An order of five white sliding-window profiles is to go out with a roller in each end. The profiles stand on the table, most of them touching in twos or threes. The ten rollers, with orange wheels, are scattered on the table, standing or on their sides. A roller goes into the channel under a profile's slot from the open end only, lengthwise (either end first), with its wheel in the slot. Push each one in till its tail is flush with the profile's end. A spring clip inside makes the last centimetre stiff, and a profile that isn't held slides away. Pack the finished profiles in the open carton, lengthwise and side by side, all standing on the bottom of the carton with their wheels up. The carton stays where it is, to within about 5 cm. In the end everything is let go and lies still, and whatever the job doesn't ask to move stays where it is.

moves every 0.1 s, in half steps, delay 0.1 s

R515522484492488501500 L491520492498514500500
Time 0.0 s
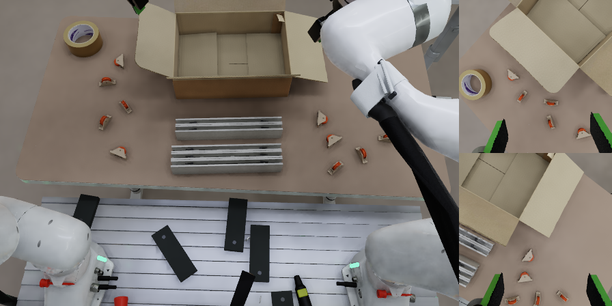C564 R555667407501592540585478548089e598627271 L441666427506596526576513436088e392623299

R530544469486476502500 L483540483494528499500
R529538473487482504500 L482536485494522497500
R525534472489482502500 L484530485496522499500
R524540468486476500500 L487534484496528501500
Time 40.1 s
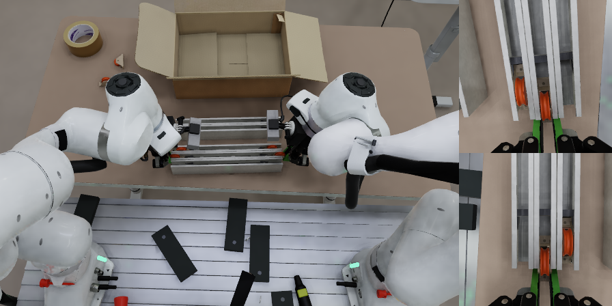C564 R536750369471596500498500600013e619625293 L455749369510599500501500400014e398628277

hold
R500500500500500500514 L500500500502500498514
R500500500500500500512 L500500500502500498511
R506502499500500502512 L492502499501500496511
R514504498499500506500 L484504497501500494510
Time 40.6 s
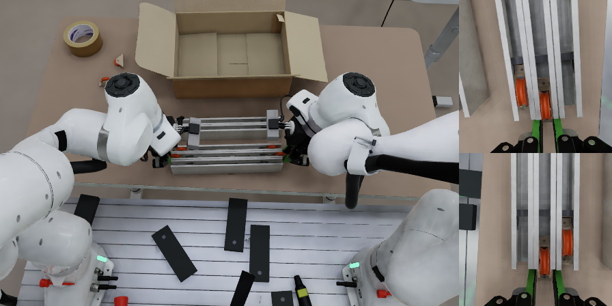C564 R536750369471596500498500600023e619626293 L455749369511599500501500400019e398628276

R520506499501500508500 L478504498501500492500
R521506497501500508500 L480504497501500492500
R521508497501500508500 L482502497501500492500
R521508497499500508500 L482504499501500492500
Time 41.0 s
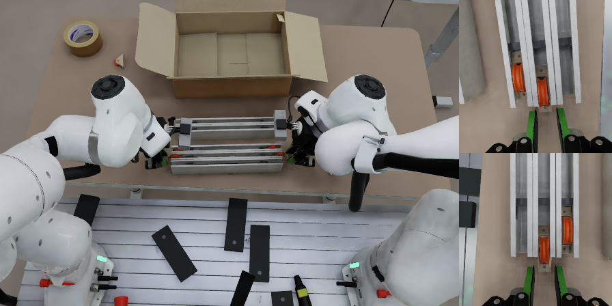C564 R540751369467594500499500600025e622626292 L451750369516599500501500400024e395629275

R514504498 L488502498
R507502497 L494502499
Le510504491
R502502498500500500482 L498502500500500500482e512504492
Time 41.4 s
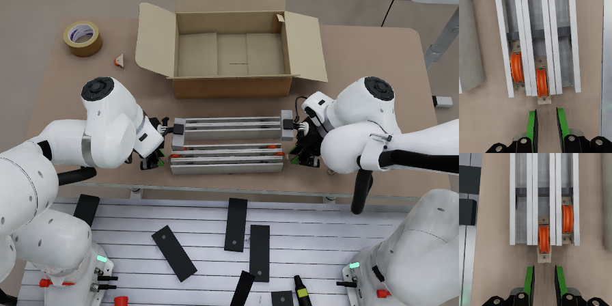C564 R542752369464593500499500600025e624627292 L449751369519598500501500400024e394629274

R500502498500500500482 L500502500500500500482
R492502499500500500485 L508500499500500500486
R484502499500500500495 L516500499
R478502498 L521500497
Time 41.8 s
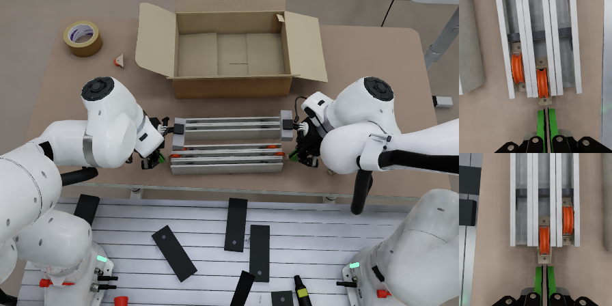C564 R541752369464593500499500600007e624627292 L450751369519598500500500400006e395629274

R480502501 L520502499
R484500499 L516502501
R486500500 L516502501
R486500500 L514500500
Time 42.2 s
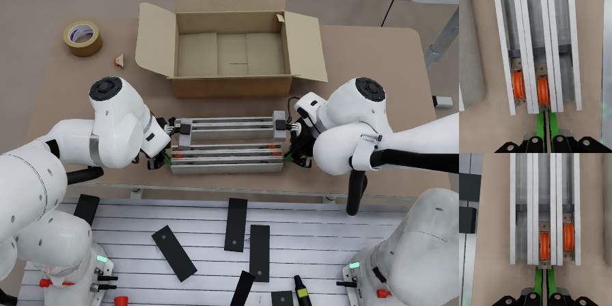C564 R537752369464593500499500600007e622626295 L453751368519598500500500400007e396629276

R484500499 L518500499
R480500499 L518500499e514500500
R488500498 L512500500e513502498
R492498499 L510498500
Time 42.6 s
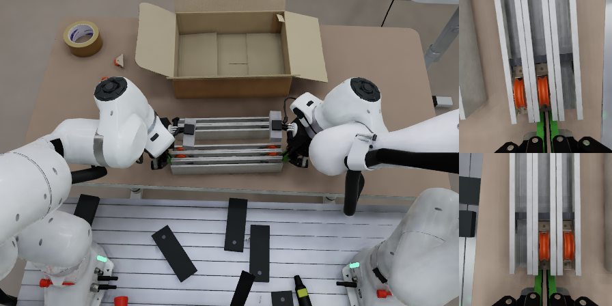C564 R535752369464593499499500600007e620626296 L455751369519598500501500400007e397628277

R492496499 L511496498
R492496499 L511496498
R492496499 L511496498
R492496499 L511496498
R492496499 L511496498
R492496499 L511496498
R512492500502498502500 L490490500500498500500
R530488501502496500500 L469486501500494500500
R559482500500484498525 L447480511500482502525
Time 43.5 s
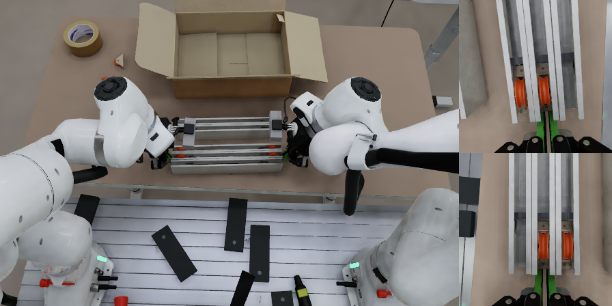C564 R535752369464593500499500600007e620626296 L455751369519598500501500400007e398629276

R574480496499474494525 L440484520501472506525
R555482499499478494522 L460488520501478504522
R555488497501478494513 L460492522499478504511
R562494492501474492500 L453496526499472504500
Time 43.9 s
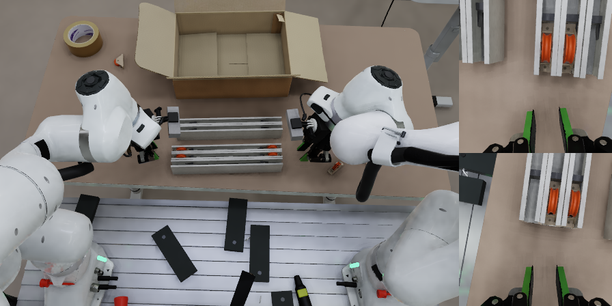C564 R548748369468595495483499599030e628629287 L445748373517599503518500402031e399632269

R564494493499480494500 L451496526499476506500
R562490494501478496500 L456496523499478506500
R564494493503472494500 L453494526497472506500
R562494494501478494500 L455496525499476504500
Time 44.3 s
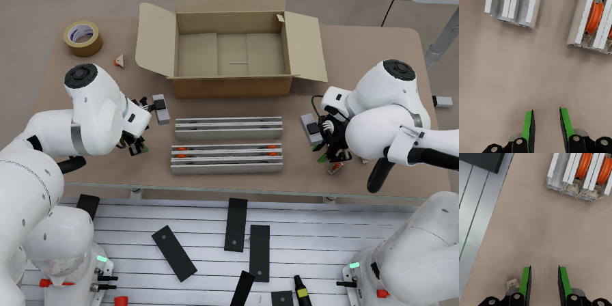C564 R560747368473596491467500594032e631631282 L435747378513599505537500407031e403632270

R564492493501478494500 L455496527497476504500
R564496491503470492500 L448496530497470504500
R554496495503478496500 L455496527499478504500e532500516
R531504495503478496500 L457496525497478504500e531498520
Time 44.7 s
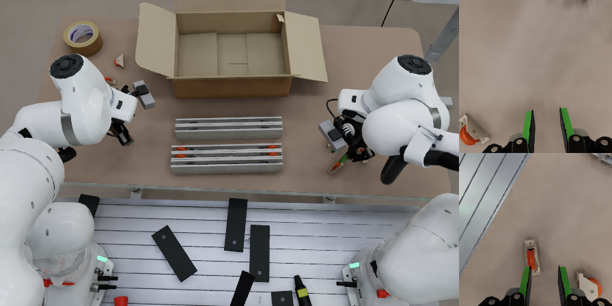C564 R573746367480597489450500587032e634634277 L425746384510599506554500416031e409632272

R519518495503472494500 L453496526497470506500
R513520496501480494500 L457496525497478506500
R506508499500494500500 L461498524497480504500
L463498524497476504500
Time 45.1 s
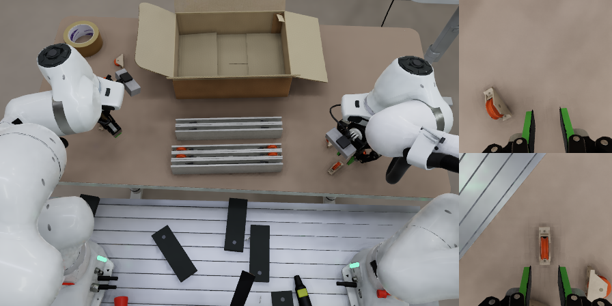C564 R576748367484598487439500579032e634634276 L417745389507600506566500425031e413631277

L453498526497476504500
L468500523497480504500
L475500516497482504500
L476500512497484504500
